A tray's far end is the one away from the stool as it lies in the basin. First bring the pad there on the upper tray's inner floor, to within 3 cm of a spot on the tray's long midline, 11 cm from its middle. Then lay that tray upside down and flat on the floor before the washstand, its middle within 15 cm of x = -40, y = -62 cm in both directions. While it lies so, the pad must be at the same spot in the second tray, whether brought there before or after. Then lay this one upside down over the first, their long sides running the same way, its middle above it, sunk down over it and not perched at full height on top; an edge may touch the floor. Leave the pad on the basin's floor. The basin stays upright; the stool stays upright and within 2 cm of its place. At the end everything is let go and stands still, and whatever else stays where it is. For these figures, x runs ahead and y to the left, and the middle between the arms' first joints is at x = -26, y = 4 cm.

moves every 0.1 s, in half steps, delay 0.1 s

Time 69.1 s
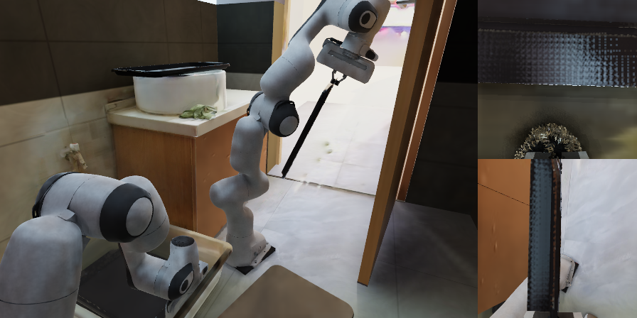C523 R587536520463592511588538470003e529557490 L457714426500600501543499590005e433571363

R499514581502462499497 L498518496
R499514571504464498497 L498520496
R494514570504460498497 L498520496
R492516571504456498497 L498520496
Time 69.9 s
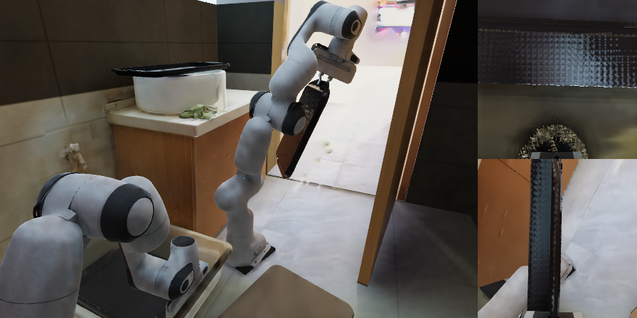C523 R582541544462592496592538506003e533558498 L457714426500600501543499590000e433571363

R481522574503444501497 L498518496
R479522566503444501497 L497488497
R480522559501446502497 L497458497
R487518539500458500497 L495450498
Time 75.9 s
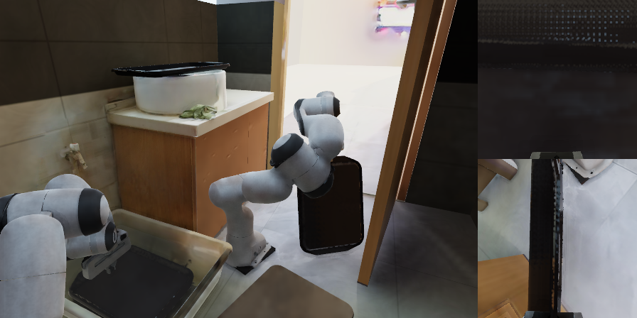C523 R598620531507593465483536592004e548587446 L372711467500600499543501590000e399587379

R491522548483502497497
R488536571476502495497
R487546584470504496497
R493546582467504495497
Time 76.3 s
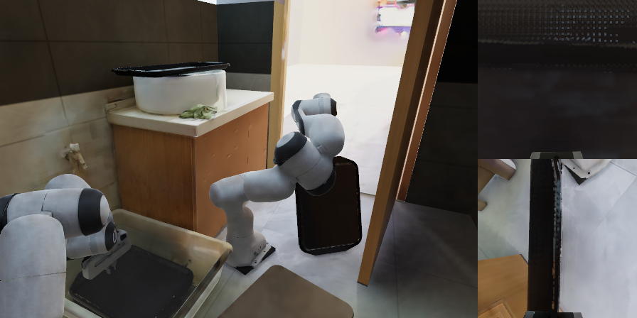C523 R595624539508591460482540590003e551585452 L372711467500600499543501590000e399587379

R497546578466506493497e505422625
R504548573469508494497e498422628
R506548567472510495497
R507550569473510494497
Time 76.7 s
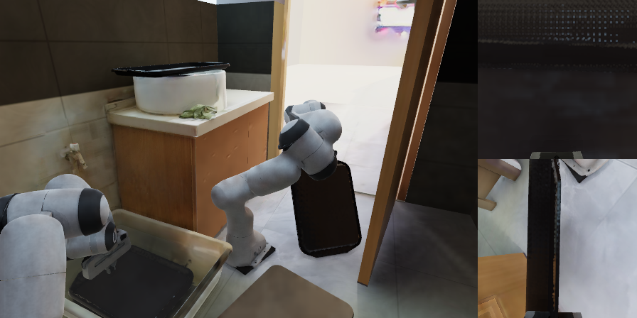C523 R592632551512584447482554582003e556580467 L372711467500600499543501590000e399587379

R503552571474512496497
R501550572477512497497
R499552571477512497497
R499552571477512497497
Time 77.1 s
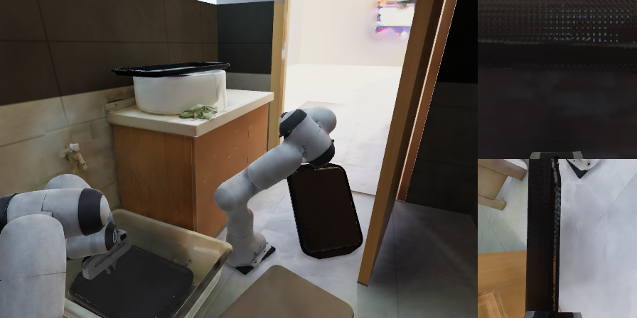C523 R591641562515576437483565574003e558577484 L372711467500600499543501590000e399587379

R501550565479512496497
R502550563477514497497e498502623
R503548560477514497497e500516623
R503546556477514497497
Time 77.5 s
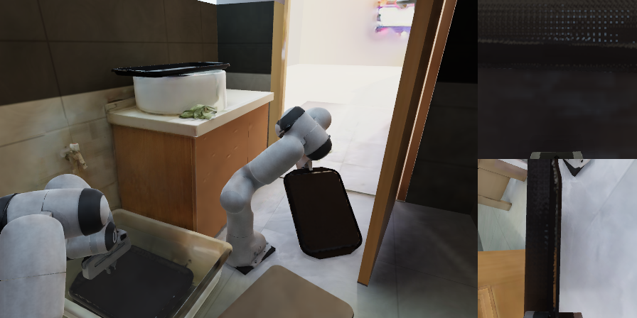C523 R589652572517567428485574565004e560578502 L372711467500600499543501590000e399587379

R505548555476514495497
R505552555476514495497
R505556557479514496497
R507566556479514496497
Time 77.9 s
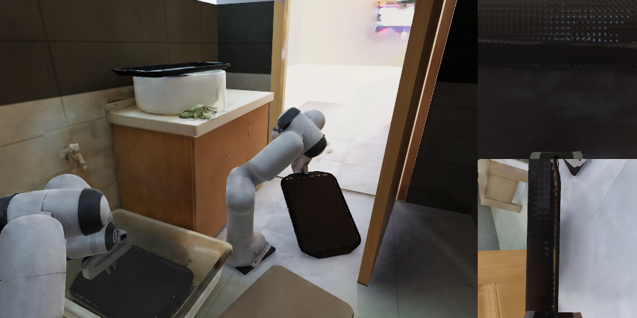C523 R586661579519556419488583555003e561584518 L372711467500600499543501590000e399587379

R511574554477514497497
R514558542483514497497
R519536529491514500540
R522512514498514501540
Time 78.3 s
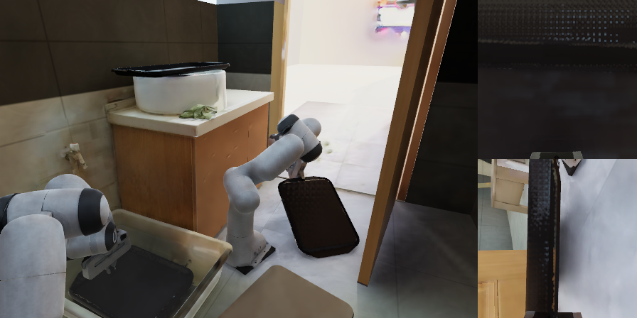C523 R584672586520546414489589545009e563593529 L372711467500600499543501590000e399587379

R526492504502514499540
R529480500501512497540
R526478499501510497529
R523480498501510497519
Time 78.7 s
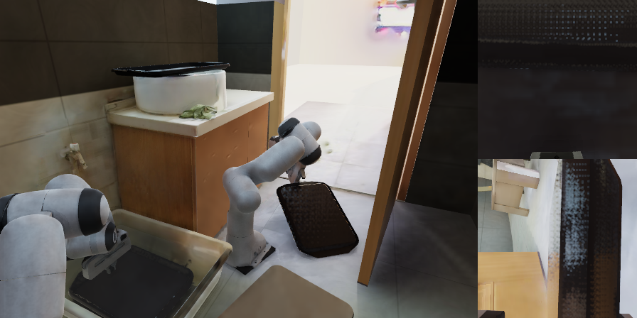C523 R585673587518546413490589545077e563597532 L372711467500600499543501590000e399587379

R520484500502508499500
R513488499
R505494498
R498496496
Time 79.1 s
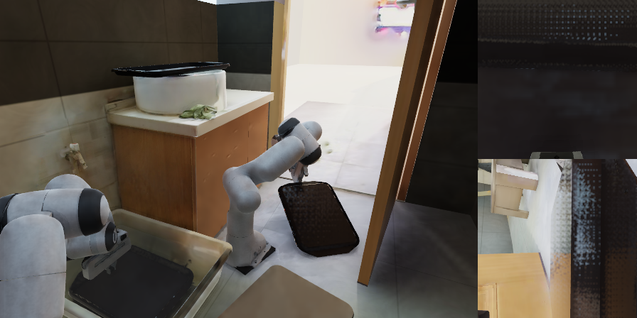C523 R588671587516547413493588546078e563597532 L372711467500600499543501590000e399587379

R494522505
R490546513
R490574522
R490598531e516576532
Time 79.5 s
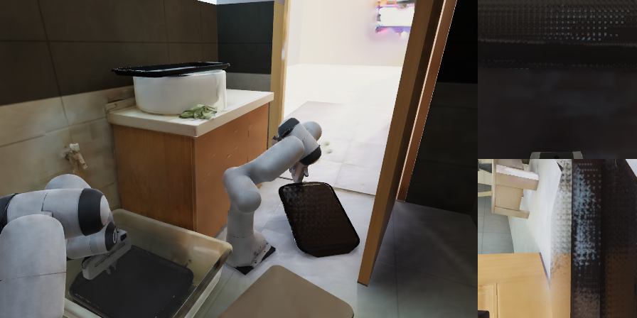C523 R588675588516546412492589545078e564600534 L372711467500600499543501590000e399587379

R490600533e520586530
R494608531
R498610529
R499602527
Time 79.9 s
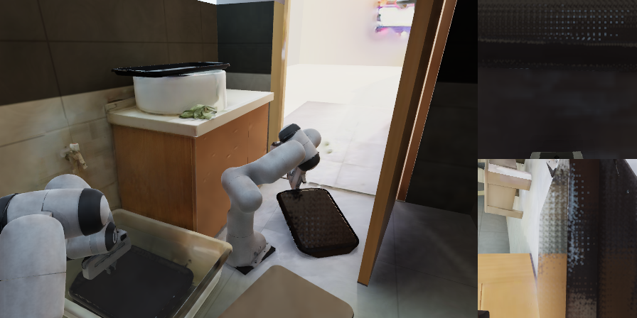C523 R586686590515546412490589544078e565607537 L372711467500600499543501590000e399587379

R503594523517502499500
R504582518529500500500e534548467
R506558513530500500500e538534457
R503546507534500502500
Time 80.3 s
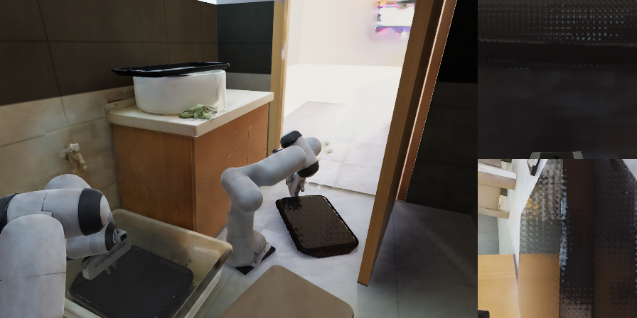C523 R587698593514551415490586550078e567614537 L372711467500600499543501590000e399587379

R498540501535500504500
R496540500534498502500
R493530499529498500500
R489528500525496498500
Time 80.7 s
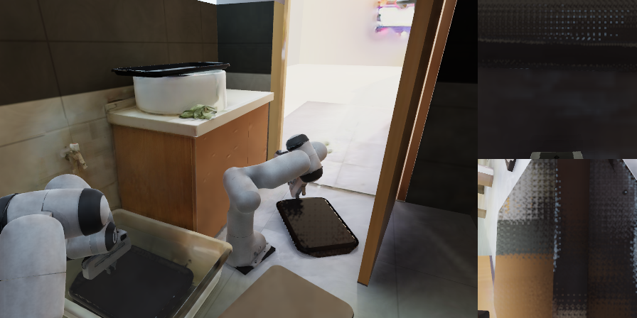C523 R588703593511562422489579560078e571616532 L372711467500600499543500590000e399587379

R487526501523496498500
R487528501523496498500
R482524504523512498500
R477520503525530498500
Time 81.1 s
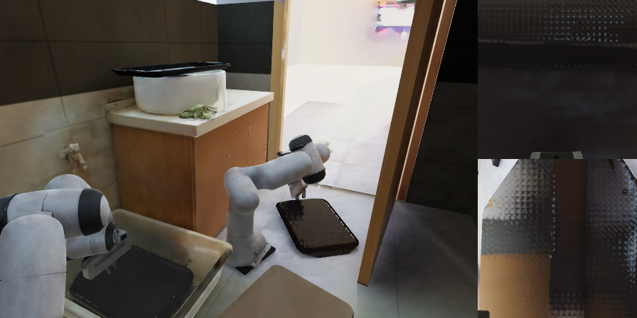C523 R588705593510567426489574566078e573616528 L372711467500600499543500590000e399587379

R477514503522528499500
R477510503516520502500
R477508503512512503500
R476506504510506502500
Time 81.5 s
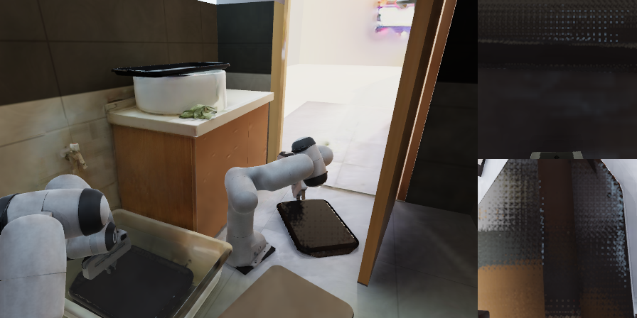C523 R588707592505570429497571570078e574617525 L372712467500600499543500590000e399587380

R476504506508506503500
R476504506508504503500
R480504504508504503500
R487504501505502502500
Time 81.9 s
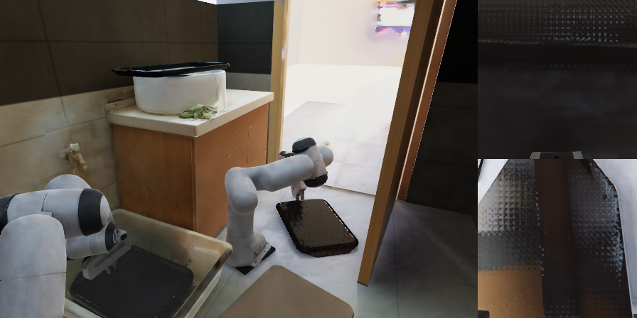C523 R586707593503572431498570572078e575618524 L372712467500600499543500590000e399587380

R494502496
hold
hold
hold
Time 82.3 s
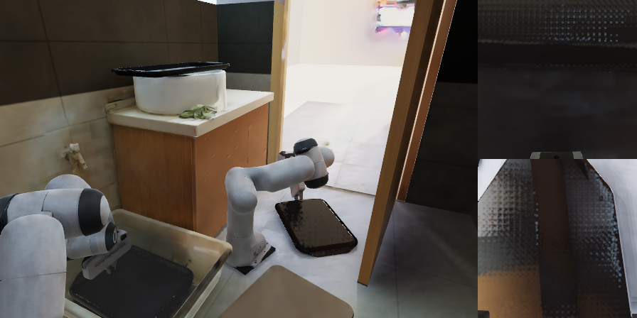C523 R585707593502573432498568573078e575618523 L372712467500600499543500590000e399587380

hold
hold
R495502502504516500500
R487502506508532499500
R484504507511544500500
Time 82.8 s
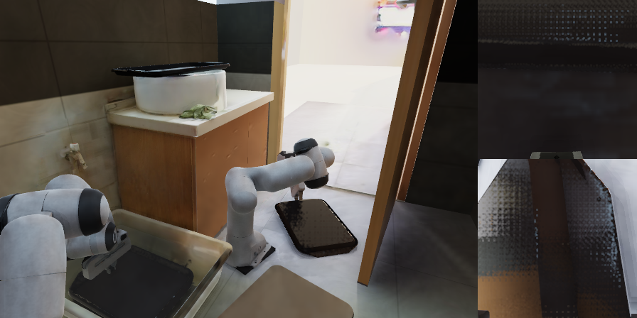C523 R584707593499574433502567574078e576618522 L372712467500600499543500590000e399587380

R484506509513550501500
R486506513515554500500
R485508515514554498500
R483508516514556498500
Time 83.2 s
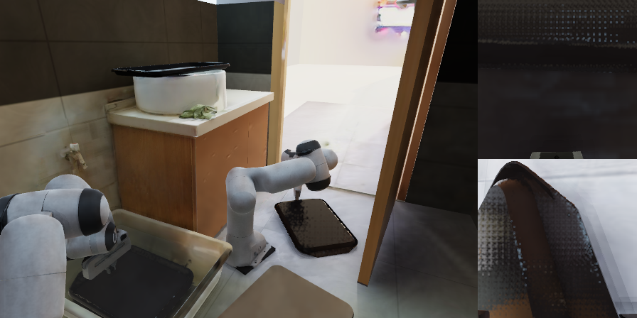C523 R581708594481579441526562574078e578620517 L372712467500600499543500590000e399587380

R479508518514554496500
R478508521514554496500e511504465
R477508521513552494500e510500463
R477506523511552495500
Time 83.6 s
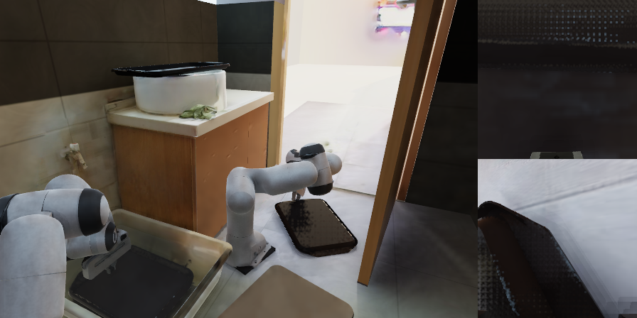C523 R579709597469582452545557569078e579621513 L372712467500600499543500590000e399587380

R479504522508552494500
R480504524506552495500
R481504526506552495500
R482502532506552495500
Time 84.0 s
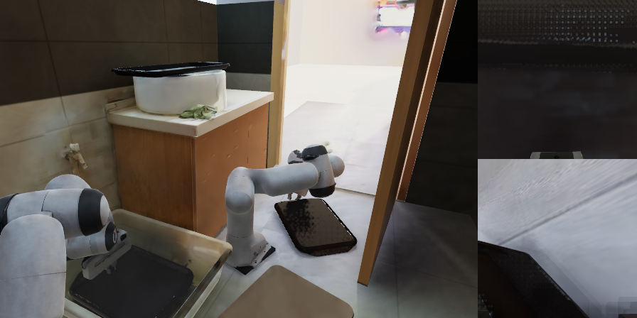C523 R576709600460585466567552553078e580621508 L372712467500600499543500590000e399587380

R480500539507554497500
R481488546508552492500
R482476548509548490500e500480485
R485436540511540484500e493448479
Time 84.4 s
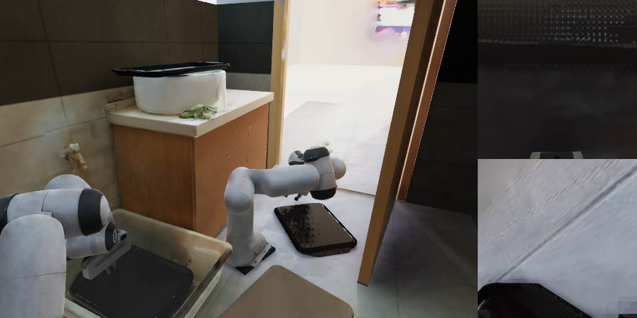C523 R574708606457588479579548537078e580620505 L372712467500600499543500590000e399587380

R489400529510532478500
R499368503506522475500
R504350481503512472500
R511348456502504471500
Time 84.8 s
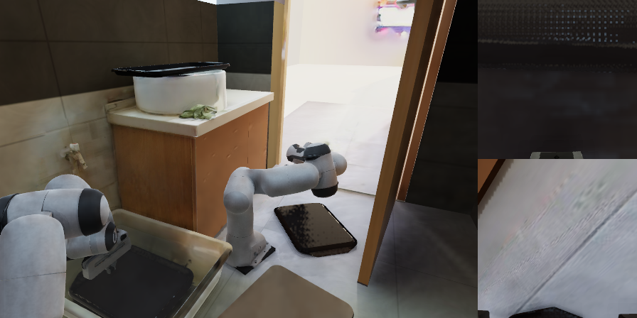C523 R572691612460591491588541526078e579613500 L372712467500600499543500590000e399587380

R513356440500500471500e449358435
R514364424499498472500e440362428
R515372417497498473500
R517376409498496475500
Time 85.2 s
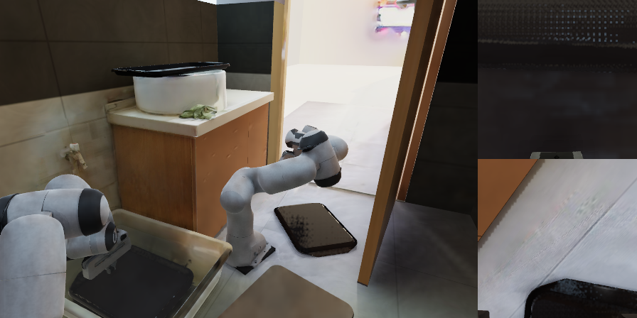C523 R574665604472596496593528525078e572596488 L372712467500600499543500590000e399587380

R517378405497496477500
R517382400498494481500
R518386398499494483500e420422413
R520388397497494488500e420432418
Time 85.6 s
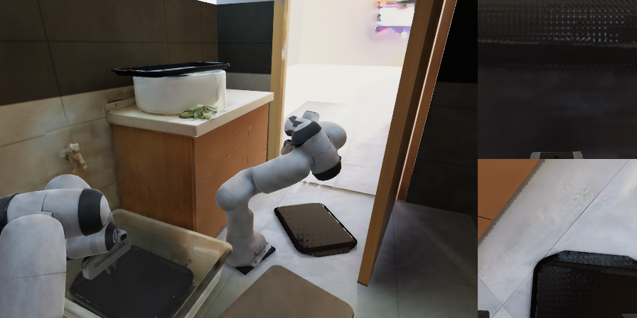C523 R576645590480598498595520525078e563585474 L372712467500600499543500590000e399587380

R519390395496494491500
R515428425493492494500
R509464457494492496500
R502496486495492498500
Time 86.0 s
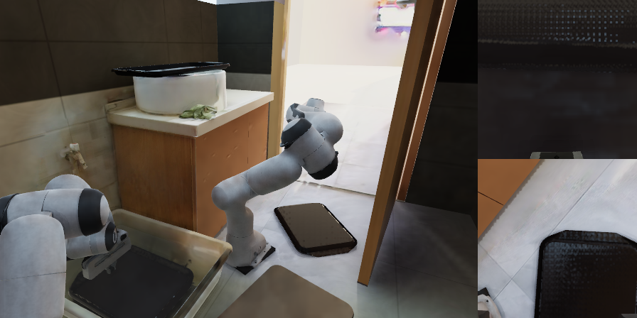C523 R579632579483598498595517524078e557581465 L372712467500600499543500590000e399587380

R497510499495492498500
R498510501495492498500
R501508502495494498500
R505506502496494500500
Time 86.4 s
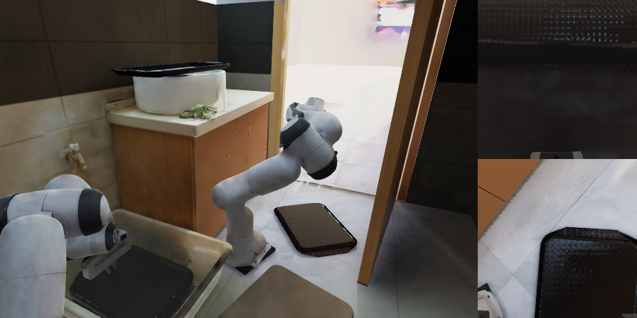C523 R578633579483598497595517526078e556580465 L372712467500600499543500590000e399587380

R506504504
R506502504
R504496505
R506494504
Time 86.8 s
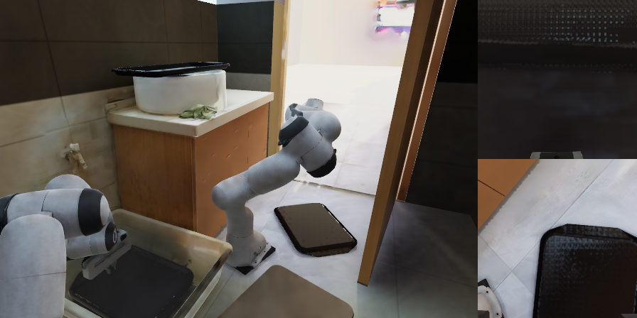C523 R578634579483598495595517527078e555579466 L372712467500600499543500590000e399587380

R506492504
R505494502
hold
hold
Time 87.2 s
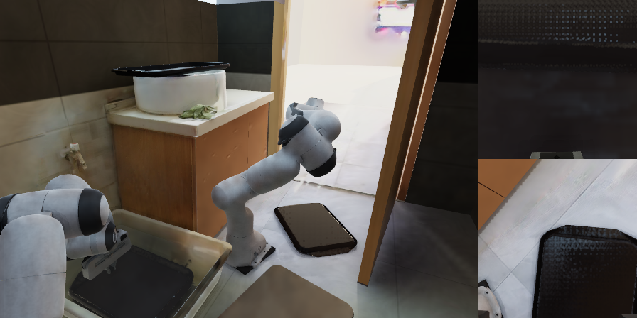C523 R579633579483598495595518527078e555579466 L372712467500600499543500590000e399587380

hold
hold
hold
L502468499500500500540
L502436499500500500540
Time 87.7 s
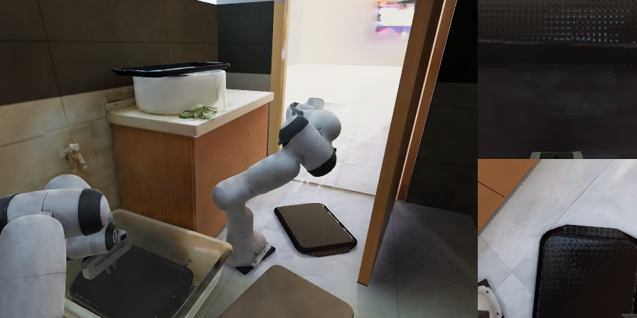C523 R579633579483598495595518527078e555579466 L372711467500600499543500590020e399586379

L525422487500500500540
L549416472501500502528
L562428462501500502513
L580450445499500503506
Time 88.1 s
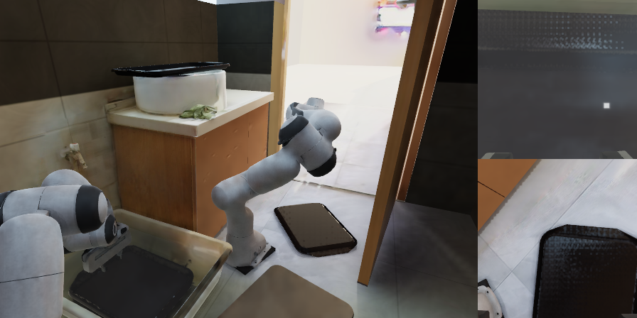C523 R579633579483598495595518527078e555579466 L375702468501600500544499590059e401583376

L591468433
L590480432
L591484433
L589486434503496503500
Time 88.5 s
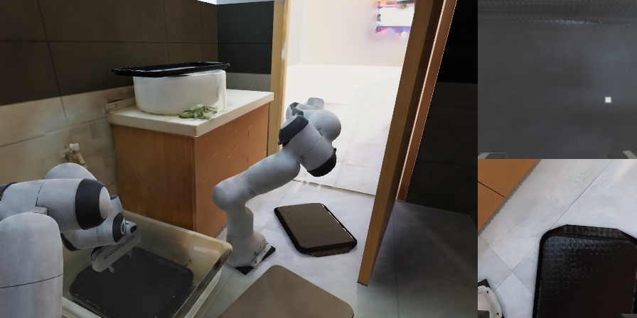C523 R579633579483598495595518527078e555579466 L388700462502600498545501589059e405577372

L583484437504496505500
L583484437504496505500
L585482436504496505500
L582482439506496504500
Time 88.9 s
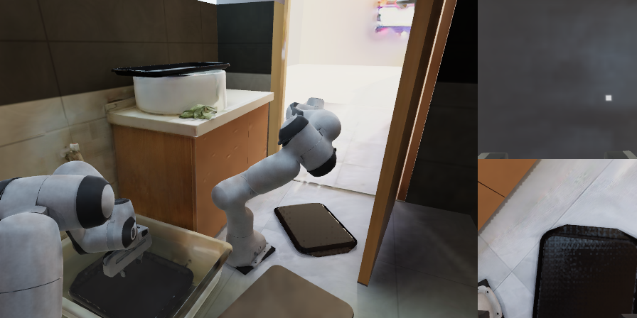C523 R579633579483598495595518527078e555579466 L400700456502600497545502589059e410573368

L584482438506496504500
L585482436506496504500
L580482438504496505500
L582482437505496502500
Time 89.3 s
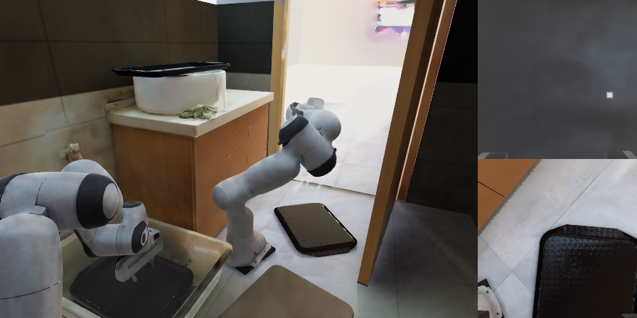C523 R579633579483598495595518527078e555579466 L413699450501600497545502589059e414570365

L583482437505496502500
L578482439505496502500
L580482438506496504500
L582482437506496504500
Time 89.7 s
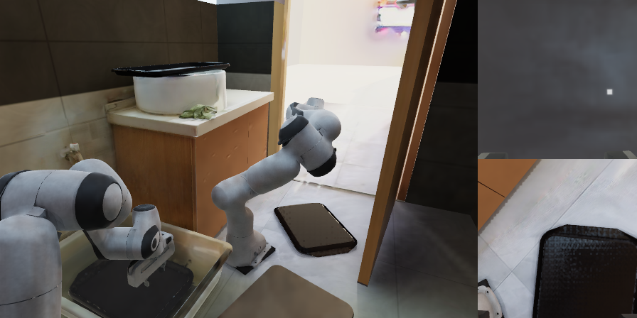C523 R579633579483598495595518527078e555579466 L427698443501600497545502589059e419567361

L579482441506496504500
L580482438505496502500
L574484441505496502500
L567484444507496501500
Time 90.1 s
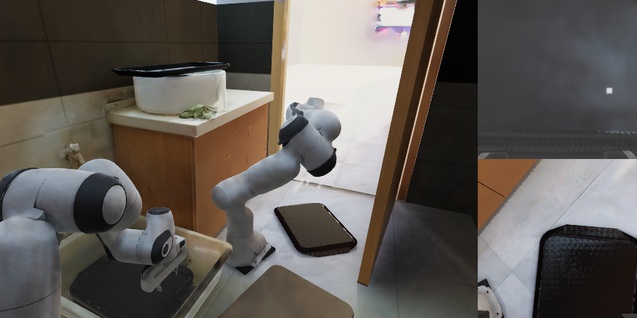C523 R579633579483598495595518527078e555579466 L439698438501600497545503589059e422565358

L550486454507496501500
L540486458507496501500
L531486462507496501500
L527486466505496502500
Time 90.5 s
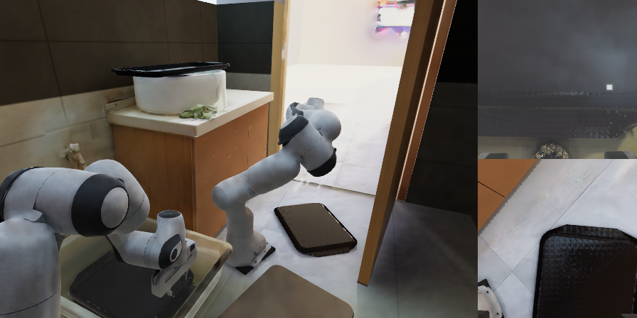C523 R579633579483598495595518527078e555579466 L447697434500600497545502590059e425564356

L523486468505496502500
L519486470505496502500
L517488470505496502500
L516488471504496500500
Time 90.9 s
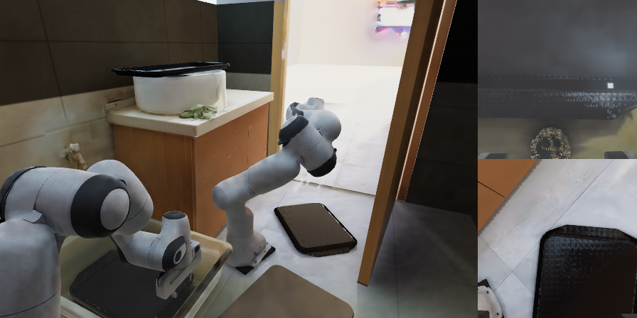C523 R579633579483598495595518527078e555579466 L450697432500600497544503590059e426564355

L516488471506496499500
L516486471506496499500
L510486474506496499500
L505486476507496501500
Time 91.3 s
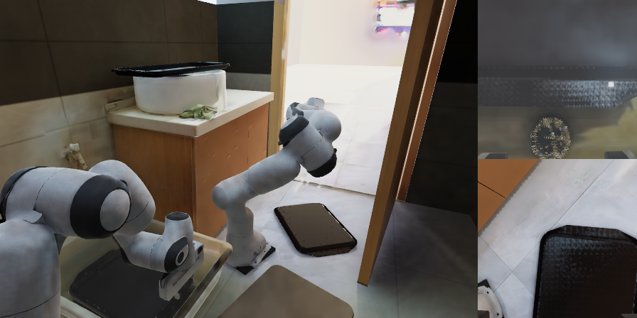C523 R579633579483598495594518527078e556579466 L453697431500600497545502589059e426564355

L502488479505496502500
L498488481505496502500
L498490481504496500500
L496490482504496500500
